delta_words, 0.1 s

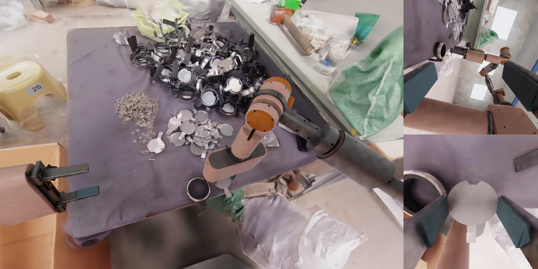R 129 517 187, 0 100 -1, 94 0 35, 55. L -196 418 131, 95 7 31, -1 -97 25, 76. Camera 575, 11 83 54, 99 -13 0

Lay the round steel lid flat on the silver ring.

R left 43 down 2 near 14 tipaway 0 close 4 L right 0 close 1
